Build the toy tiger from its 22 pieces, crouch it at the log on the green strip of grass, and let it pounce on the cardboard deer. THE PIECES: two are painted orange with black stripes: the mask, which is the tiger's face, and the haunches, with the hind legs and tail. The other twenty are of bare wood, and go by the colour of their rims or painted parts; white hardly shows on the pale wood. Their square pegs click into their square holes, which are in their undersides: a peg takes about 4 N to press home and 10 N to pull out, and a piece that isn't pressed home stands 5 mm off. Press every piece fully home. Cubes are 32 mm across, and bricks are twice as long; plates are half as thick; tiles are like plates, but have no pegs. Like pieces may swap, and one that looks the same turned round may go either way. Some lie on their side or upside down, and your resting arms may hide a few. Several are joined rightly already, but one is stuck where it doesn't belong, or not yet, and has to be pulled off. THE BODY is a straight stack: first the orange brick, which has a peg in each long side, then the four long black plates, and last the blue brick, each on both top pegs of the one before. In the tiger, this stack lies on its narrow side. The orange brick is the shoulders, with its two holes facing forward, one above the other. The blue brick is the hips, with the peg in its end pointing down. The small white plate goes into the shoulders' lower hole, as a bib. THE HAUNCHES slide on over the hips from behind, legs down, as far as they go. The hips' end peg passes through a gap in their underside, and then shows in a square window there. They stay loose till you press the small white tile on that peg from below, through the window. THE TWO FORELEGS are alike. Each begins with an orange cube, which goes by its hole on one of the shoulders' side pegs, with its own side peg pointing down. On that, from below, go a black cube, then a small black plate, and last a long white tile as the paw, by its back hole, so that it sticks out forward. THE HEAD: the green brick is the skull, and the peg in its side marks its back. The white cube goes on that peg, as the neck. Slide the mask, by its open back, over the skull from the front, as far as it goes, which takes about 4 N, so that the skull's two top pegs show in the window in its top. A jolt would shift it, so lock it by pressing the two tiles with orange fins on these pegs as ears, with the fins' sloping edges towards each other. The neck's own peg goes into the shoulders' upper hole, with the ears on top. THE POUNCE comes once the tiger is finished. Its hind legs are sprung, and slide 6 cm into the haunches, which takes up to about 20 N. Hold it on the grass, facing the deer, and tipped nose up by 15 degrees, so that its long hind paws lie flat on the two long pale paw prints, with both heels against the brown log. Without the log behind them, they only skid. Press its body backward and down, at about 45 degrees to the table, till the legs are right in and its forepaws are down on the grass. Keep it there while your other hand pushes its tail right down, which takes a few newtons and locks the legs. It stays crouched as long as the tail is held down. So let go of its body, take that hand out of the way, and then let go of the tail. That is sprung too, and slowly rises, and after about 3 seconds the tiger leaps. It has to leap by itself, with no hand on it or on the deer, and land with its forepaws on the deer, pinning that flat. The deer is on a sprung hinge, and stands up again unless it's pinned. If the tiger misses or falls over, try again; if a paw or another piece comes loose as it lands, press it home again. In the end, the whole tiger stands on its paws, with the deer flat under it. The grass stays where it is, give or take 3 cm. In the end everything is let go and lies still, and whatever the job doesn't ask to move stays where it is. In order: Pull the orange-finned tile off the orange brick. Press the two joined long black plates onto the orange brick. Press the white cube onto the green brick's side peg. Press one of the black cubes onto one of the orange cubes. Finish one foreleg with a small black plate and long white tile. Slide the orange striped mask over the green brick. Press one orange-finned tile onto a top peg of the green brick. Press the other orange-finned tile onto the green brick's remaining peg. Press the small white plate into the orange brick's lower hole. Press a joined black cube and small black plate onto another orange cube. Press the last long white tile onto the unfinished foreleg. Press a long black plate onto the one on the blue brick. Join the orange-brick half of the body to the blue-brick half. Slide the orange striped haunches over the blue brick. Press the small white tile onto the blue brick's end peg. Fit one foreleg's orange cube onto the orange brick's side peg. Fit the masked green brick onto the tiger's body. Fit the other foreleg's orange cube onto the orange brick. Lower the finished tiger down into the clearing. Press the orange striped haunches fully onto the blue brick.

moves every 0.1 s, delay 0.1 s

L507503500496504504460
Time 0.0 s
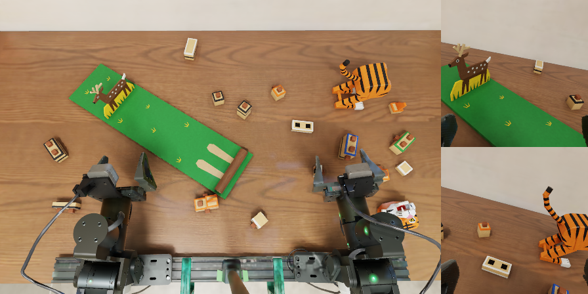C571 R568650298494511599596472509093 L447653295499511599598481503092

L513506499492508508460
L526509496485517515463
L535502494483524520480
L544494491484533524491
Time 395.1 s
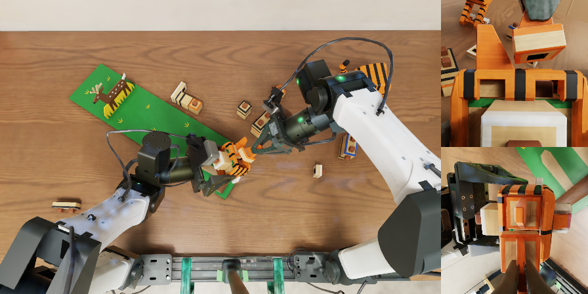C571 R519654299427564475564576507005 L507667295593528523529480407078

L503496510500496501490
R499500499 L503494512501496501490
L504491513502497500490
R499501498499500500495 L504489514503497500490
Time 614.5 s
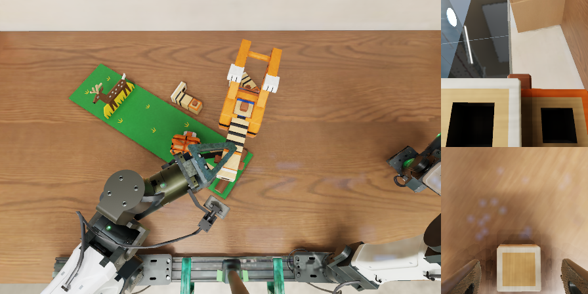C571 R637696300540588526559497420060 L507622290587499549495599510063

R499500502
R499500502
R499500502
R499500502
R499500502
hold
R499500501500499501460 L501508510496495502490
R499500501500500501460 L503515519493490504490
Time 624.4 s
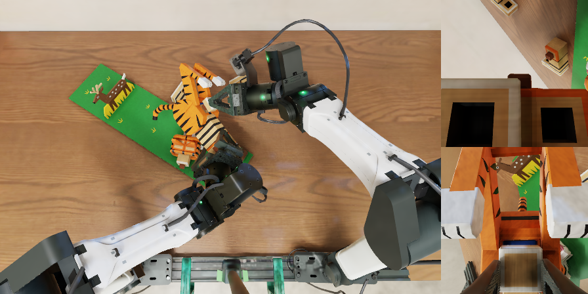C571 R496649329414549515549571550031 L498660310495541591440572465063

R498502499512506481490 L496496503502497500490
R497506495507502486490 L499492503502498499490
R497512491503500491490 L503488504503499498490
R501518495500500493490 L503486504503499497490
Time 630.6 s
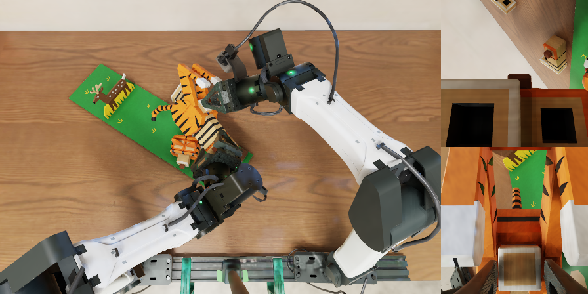C571 R493650330420560507554566553047 L496661309493541591440571463063

R503497504 L497503501
R499496501 L498503501
R499496500 L499503501
R499496500 L499503501
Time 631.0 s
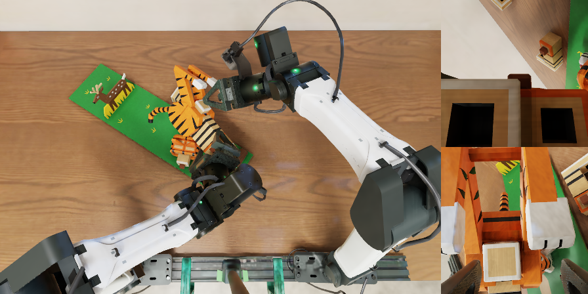C571 R495650332421561509556565552059 L495661309491541591441571462063

R499496500 L499503501
R507490499 L499503501
R516485498 L499503501
R528486507504501495500 L499503501
R535486515507502491500 L499502501
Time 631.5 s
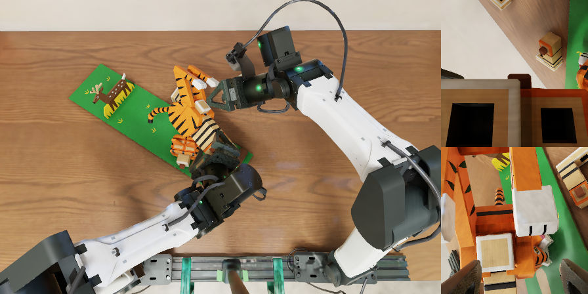C571 R500652331423564507559565547059 L495661309491541591441571462063

R535503530511502482500
R534526540512502474500
R536550545509502467500
R541567543505502463500
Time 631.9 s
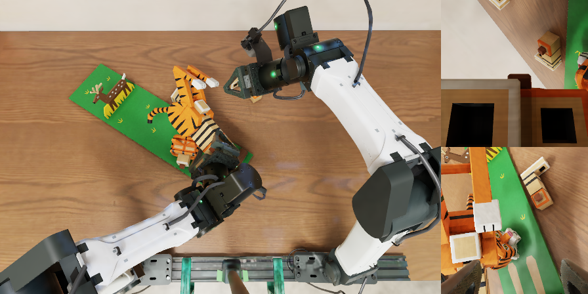C571 R509651340435574516570551550059 L495661310490541591441571461063

R545564539504501462500
R547554535505499463500
R544544529505498467500
R541540525504497469500
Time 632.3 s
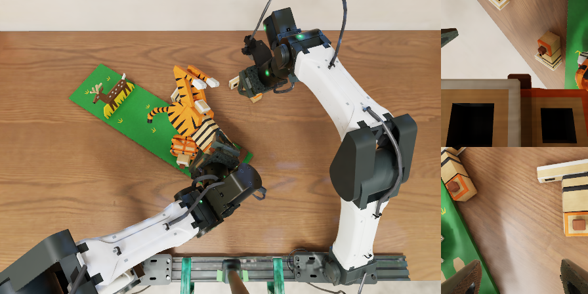C571 R522671352469593518585518550059 L495661310490541591440571462063

R530538518502497477500
R520537514501497484500
R512532509500498490500
R506526507500499494500
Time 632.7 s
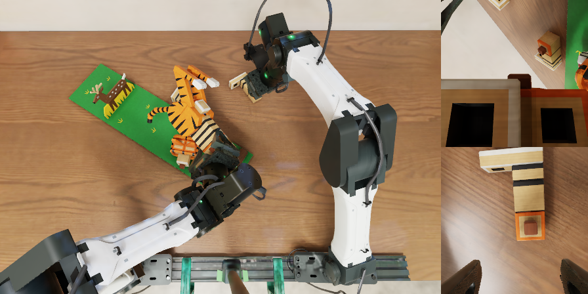C571 R529680356486597519585502552059 L495661310490541591440570462063

R504518504500499497500
R502513501
R502512499498499498500
R503512498497499498500
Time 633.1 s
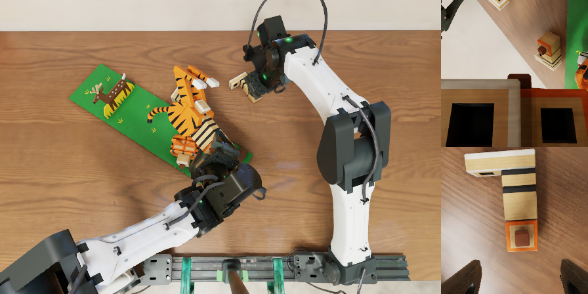C571 R529682358487597521585500552059 L495661310490541591440571462063

R503512498498499498500
R502511498498499498500
R502510498
R502510498
R502510498
R502510498
R502510498
R502510498
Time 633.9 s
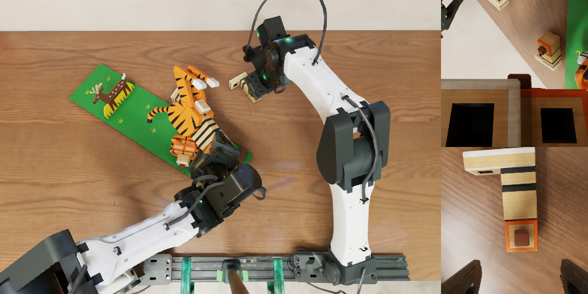C571 R529683358488597521585499552059 L495661310490541591440570462063

R502508498
R501505499
R501503499
R501503499
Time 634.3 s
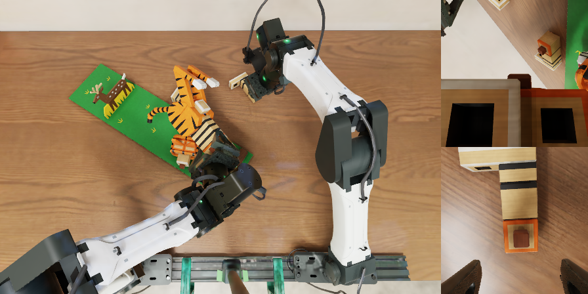C571 R530685358489597520585499553059 L495661310490541591440570462063

R500503499
R501503499
R501503499
R500502499
R500502499
R501502499
R500502499
R500502499
R500502499
R498511503500498500500
R496519507501495500500
R495527508500495500500
R495530507499495500500
R494523506500497500500
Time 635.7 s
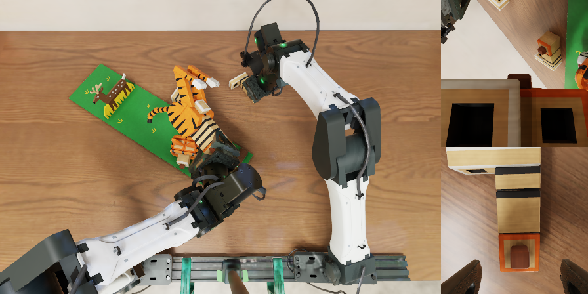C571 R529693360489598519583498556059 L495661310490541591440570462063

R494515506
R494504505
R495499503
R495499502
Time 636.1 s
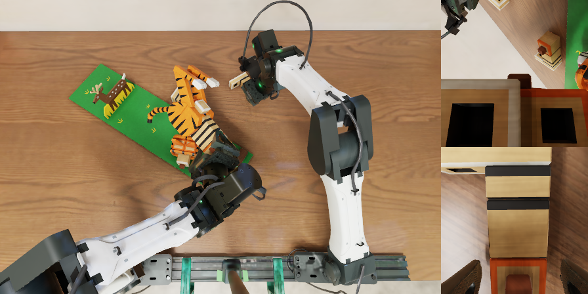C571 R529697361489598519582498557059 L495661310490541591440570462063

R495499502
R495499502
R495499502
R495499502
R495498502
R495498502
R495498502
R495498502
R495498502
R495498502
R496499501
R497500500
R497500500
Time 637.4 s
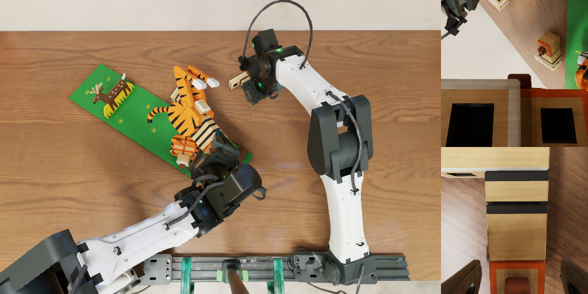C571 R529697362489597520582498557059 L495661310490541591440570462063

R498500499
R498500499
R498500499
R497500499
R497500499
R498500499
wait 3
R498500499500500501460 L504494503499500493490
R499500500500500501460 L507487507498500486490
R499500499499500501462 L513469511495499473490
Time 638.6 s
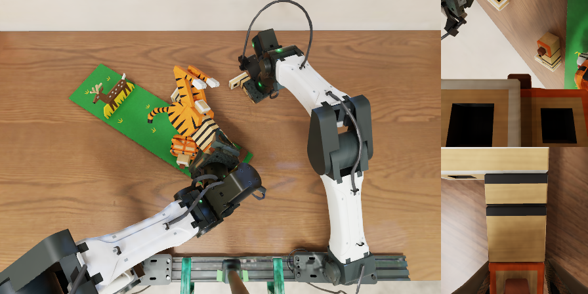C571 R529697362489597520582498557035 L495662310491542590441571461063

R499501498499500500469 L520449515494499461490
R499489499499500500469 L525422515494498447490
R499478499499500500469 L526410511493497441490
R495456503501500503490 L520407500491498438490
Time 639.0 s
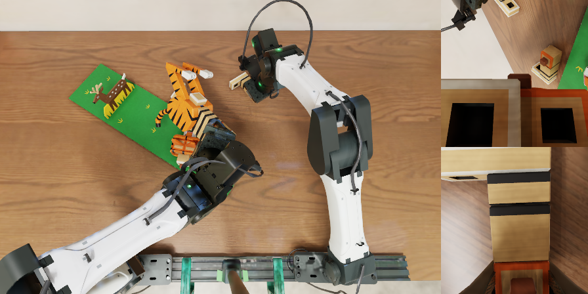C571 R529695361489598518582499557031 L495649314503554584471581449063

R491438506504500505490 L517408491489499437490
R485422506506501509490 L515421482487500438490
R480411505507502512490 L515432476485501438490
R479403499508502514490 L517461472482503439490
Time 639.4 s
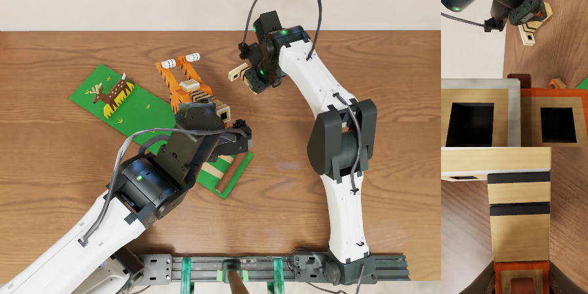C571 R527681362487598517582501557031 L495631312525556579516578440063

R478400494509502516490 L519483471480505440490
R480406481507502516490 L519504467478508444490
R479405475507502517490 L518523463474511450490
R477409460502503520490 L517524461475513456490
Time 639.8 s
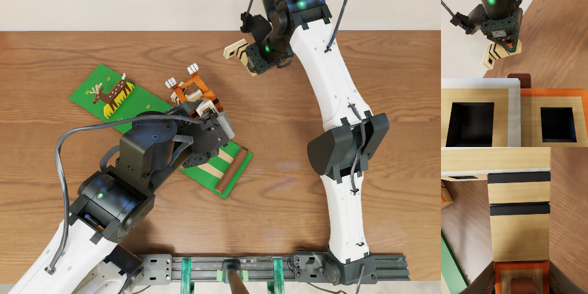C571 R523656359476595521583509556031 L495629308551545573555548432063

R472412452500503523490 L516517460477514460490
R471434440491503525490 L514508462480514465490
R469446432486503526490 L513504464483514470490
R472460426481503526490 L512501468486513476490
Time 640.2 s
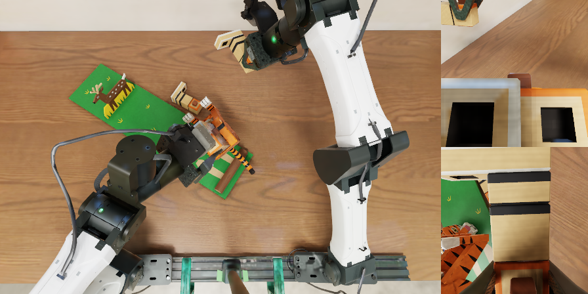C571 R515635344457589517580530552031 L496641299571535561563508423063

R475470423479503525490 L511499471489513481490
R479478424478503523490 L510494478493511486490
R482480425478502522490 L509490483496509491490
R486479431481502521490 L509488486499508493490
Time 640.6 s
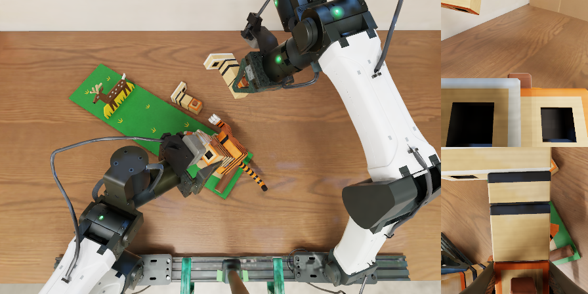C571 R510632325442581502574552542031 L497644295577532556560494421063

R488478436484501520490 L508487488500507494490
R491479443486501517490 L507488489501507495490
R493481449488500515490 L507489489501507495490
R495485459490500513490 L507489489501508496490
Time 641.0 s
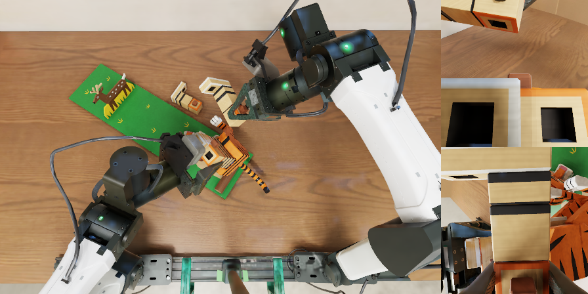C571 R507629307428569491564571530031 L497643295577531555560491420063

R496487466492500510490 L507489489501507496490
R497488475495500508490 L507489489501507496490
R498489481497499506490 L507489489501507496490
R499490485498499504490 L507489489501507496490
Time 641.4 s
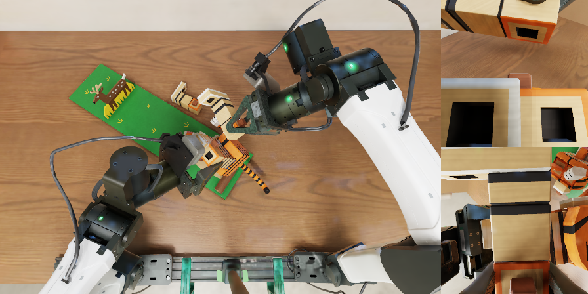C571 R506629302424564488560576525031 L497643295578531555560491420063

R499491486498499503490 L507489490501507496490
R500491486499499503490 L507489489501507496490
R500491487499499503490 L507489489501507496490
R500491487499499503490 L507489489501507496490
R500491487499499503490 L507489489501507496490
R500491487499499503490 L507489490501507496490
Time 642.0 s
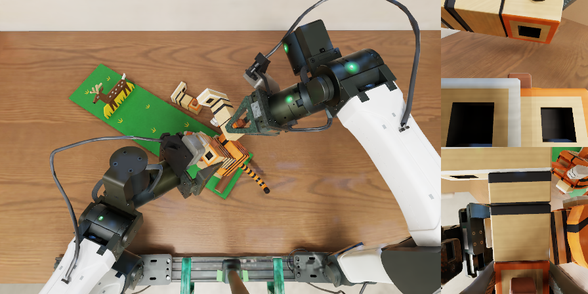C571 R506628302424564487560576525031 L497643295578531554559491420063

R500491487499499503490 L506490491501506496490
R500493488 L505492493501505497490
R500495492 L504493495501504498490
R500499496 L504494496501503498490
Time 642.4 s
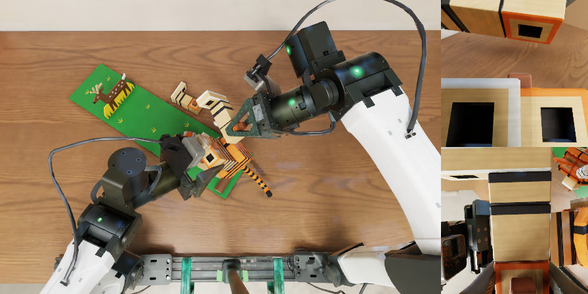C571 R506626299422562487557578526031 L498642293580529552557490418063

R501501498 L503494496501503498490
R501502498 L503494496501503498490
R501502499 L503494496501503498490
R501501499 L503494496501503498490
L503494496501503498490
L503495497
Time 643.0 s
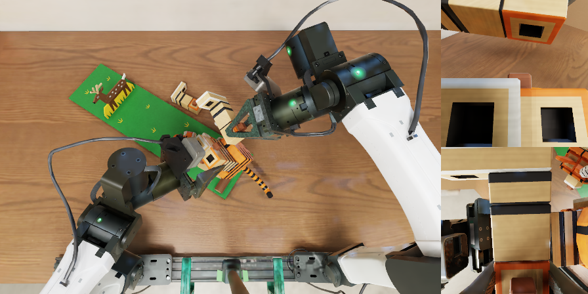C571 R506626299422561486557578525031 L498641293581529551556490417063

L502496499
L501498499
hold
hold
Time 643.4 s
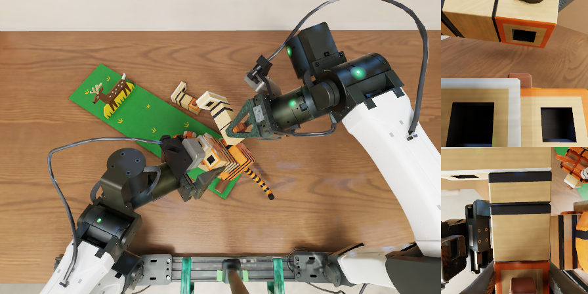C571 R506626299422561486557578525031 L499641292582528550554490417063

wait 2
L502498501
L504499502500499500490
L506497504
L506497506
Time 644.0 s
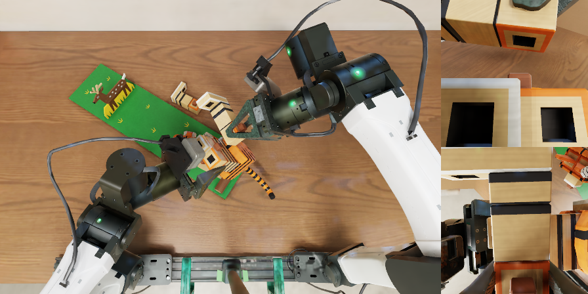C571 R506626299422561486557578525031 L499640292582527550554490417063

L507496506
L508492507
L508487507
L508484508503498500490
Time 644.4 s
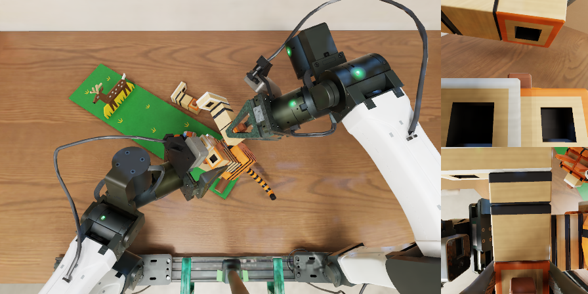C571 R506626299422561486557578525031 L500642293582529550555488417063

R499501499 L508481508504498499490
R499502499 L508481507504499499490
R498502499499500500490 L507481507504499499490
R498501499 L507481506504500499490
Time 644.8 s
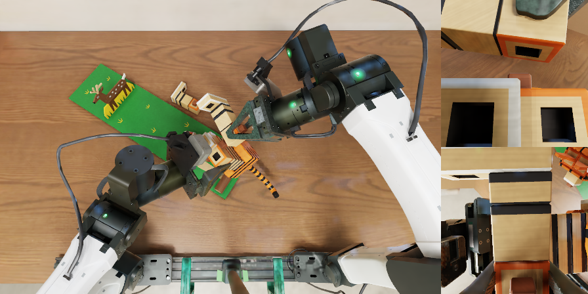C571 R506627298423562486557578525031 L502640294582528550555489417063

R498501500 L506483505504500499490
R498500500 L505485505503500499490
R497500500 L505486504503500499490
R497500500 L505486504
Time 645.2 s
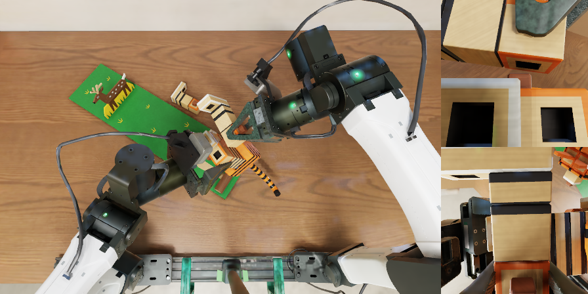C571 R506627298423562485558578524031 L502639294582528551555489417063

R497500500 L505486504503500499490
R498499501 L505487504
R498499501 L505487504
R498499501 L505487504
R498499501 L505488503
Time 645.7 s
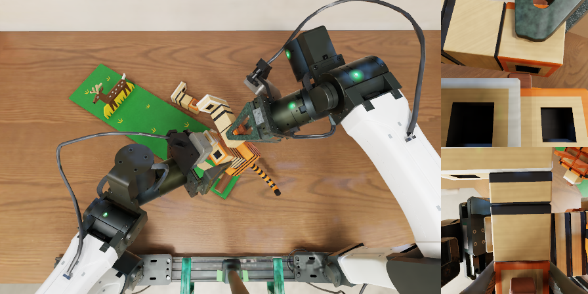C571 R506627298423562485558578524031 L502639294582527551555489417063

R498499501 L505487503
R498499501 L505487503
R498499501 L504487504
L504487504
L504487504
L504487504
L504487504
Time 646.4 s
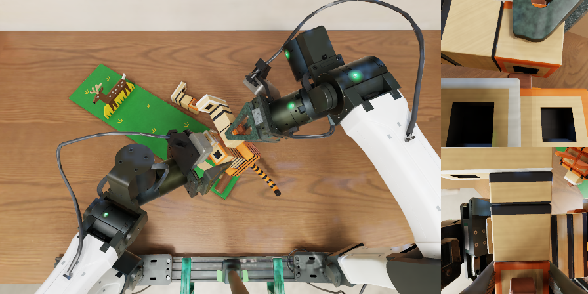C571 R505627298422561485557578524031 L502639294582527551555489417063

L504490503
L504490502
L503490501
R499499499 L503490501
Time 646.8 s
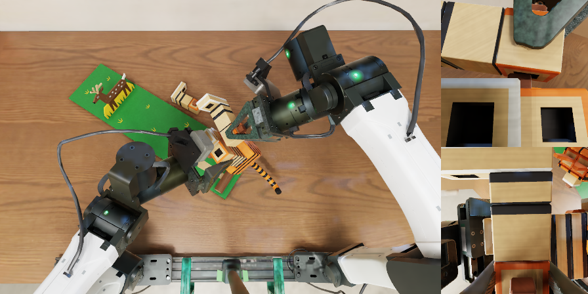C571 R506627298423562486558578524031 L502638295581528551555489417063

R499499499 L503490500
R501503501500500498490 L503486500503501498490
R503506503500501497490 L504483499504503497490
R505510506500501495490 L506476495506504496490
R507515509500502494490 L508470491507506495490
R508518511500503492490 L509465488509508494490
R510523514500504491490 L510460485510509493490
R511526515500504489490 L511456482512510493490
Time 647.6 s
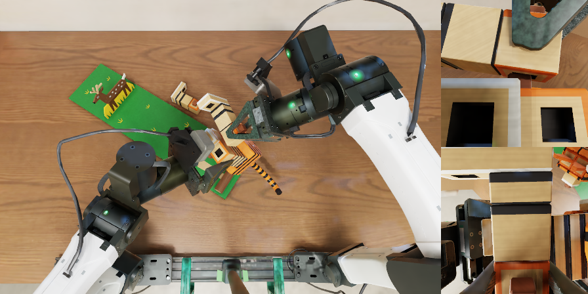C571 R506627299423562487558578524031 L503638295582528550555489417063

R512529516499504488490 L511454481512510493490
R512530516500504488490 L510457482515512492490
R511530516500504488490 L511458484518514490490
R511530516500504488490 L511460486520517488490
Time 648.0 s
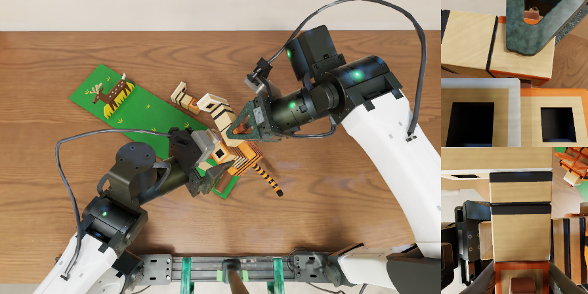C571 R506626298422561486557579524031 L503636294582527550555489417063

R512534516499505486490 L511465485521519488490
R511538514498504485490 L510478487518518491490
R509537511497503486490 L508485489516516492490
R505528506497501489490 L505494494509510495490
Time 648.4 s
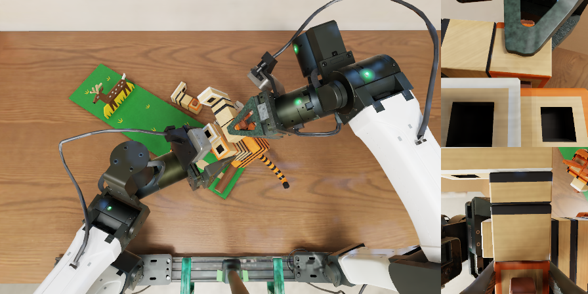C571 R506623299420558488554580526031 L504633296587513547548495412063

R501520500498500492490 L502503499503504499490
R500521500497499492490 L501499498502503499490
R499522499497499492490 L502495499504502499490
R497524497495498493490 L503487498506502498490
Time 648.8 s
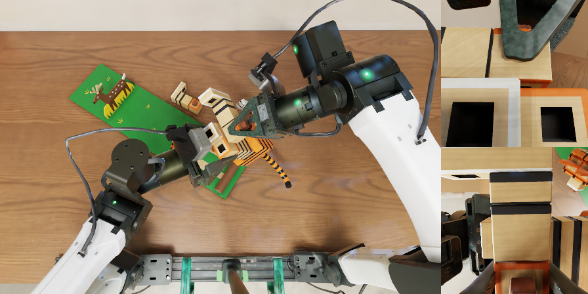C571 R506624299421560488556579525031 L506633297589511544544496410063

R495526495494497493490 L504480498508502497490
R493528491492496493490 L505473498509502496490
R491531489491495492490 L506467498511503495490
R492530490491495493490 L505466498511502495490
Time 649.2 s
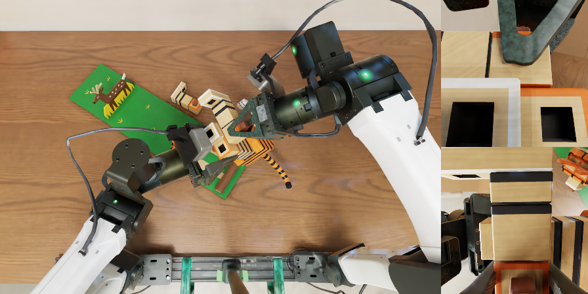C571 R506624299421561488557578526031 L506634297590510543544497410063

R492529490491495493490 L505466498511502495490
R495523496494497495490 L503477498508501497490
R498518501496499495490 L501489499504500498490
R501514504498500496490 L499498499501500499490
R504510507500502496490 L497508499498499501490
R505509508501502496490 L496510499
R506508509501502496490 L496513499497499501490
R505508509501502496490 L496513498497499501490
R505508508501502496490 L497513498497499501490
R504508508501502496490 L497513498497499501490
R505508508501502496490 L497513498497499501490
R505508508501502496490 L496513498497499501490
R505508508501502496490 L496513498497499501490
R504508508501502496490 L497513497497499501490
R504508507501502496490 L497513497497499501490
R504508507501502496490 L497513498497499501490
R504508507501502496490 L497513498497499501490
R504508507501502496490 L497513498497499501490
R504508507501502496490 L497513498497499501490
R504508507501502496490 L497513498497499501490
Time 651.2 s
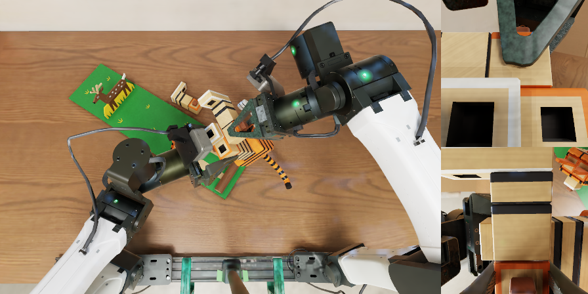C571 R506625299422561489557578526031 L506634297590510543543497410063

R504507507501502497490 L497512498497499502490
R504505506 L498511498497500502490
R504503506 L498508497
R504503505 L498507497
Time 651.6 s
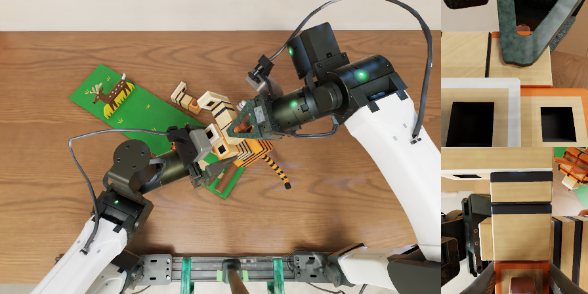C571 R506626299423562488558577526031 L506635297589511544544496410063

R505503505 L498507497
R504502505 L498507497
R504502505 L498507497
R504502505 L498507497498500501529
R504502505 L498507497498500501529
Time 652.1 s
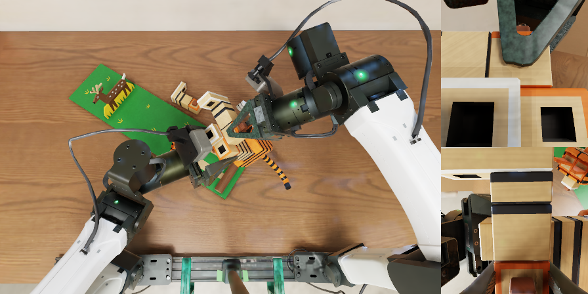C571 R506626299423563488559577526031 L506635297589511544544496410065

R504502505 L499507498498500501523
R499497499 L499510499497500502500
R496494495498497504490 L499511499497500502500
R495493494498497505490 L499511499497500502500
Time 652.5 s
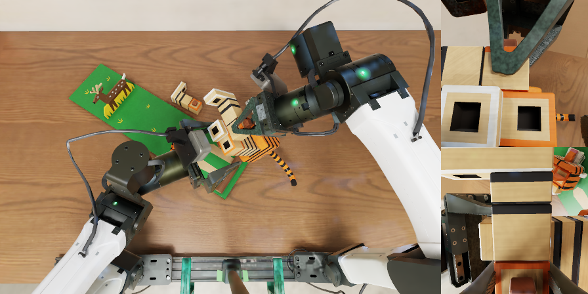C571 R509628302427568493564572525031 L505634296589510544544497410091

R495492494498497505490 L499511499497500502500
R495490494499497506490 L499511499497500502500
R495490494499497506490 L489510495497500502500
R494490493499497506490 L479508490497500502500
